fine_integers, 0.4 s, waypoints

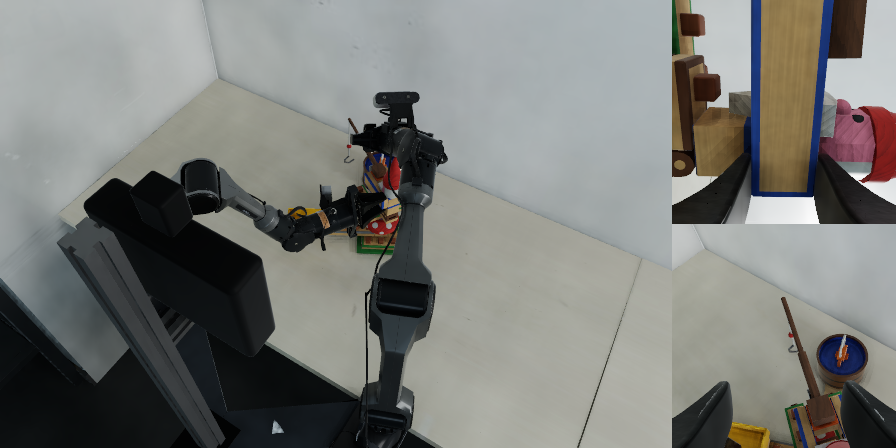R 415 -38 385, 55 62 -57, 66 -73 -16, 57. L 396 -55 192, 83 -55 0, 0 0 100, 31. Camera -346 -411 1176, 51 33 -79, 53 -85 -1
41456,-3793,38457,-23087,-7724,-11068,5722,39616,-5501,19199,14283,7678,7649,3109

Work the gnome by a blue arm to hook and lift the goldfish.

41416,-3707,38473,-23052,-7591,-11134,5788,39521,-4254,19203,14889,5800,5921,2547
